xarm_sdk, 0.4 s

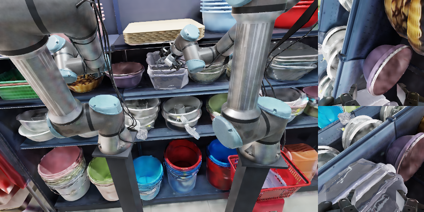R 434 105 216, 63 42 -65, 13 77 63, 71. L 356 473 220, 75 -19 -64, 64 44 62, 71. Camera -559 -4 559, 83 14 -53, 13 -99 -6
right.set_servo_cartesian([434.2, 104.6, 216.5, 136.1, 25.1, 147.9])
right.set_gripper_position(693)
left.set_servo_cartesian([356.4, 472.6, 220.0, 135.6, 27.0, 100.6])
left.set_gripper_position(692)

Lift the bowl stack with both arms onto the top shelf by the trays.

right.set_servo_cartesian([461.9, 243.6, 163.0, 121.8, 7.7, 135.1])
right.set_gripper_position(695)
left.set_servo_cartesian([402.4, 494.6, 159.2, 120.0, 8.4, 78.2])
left.set_gripper_position(695)
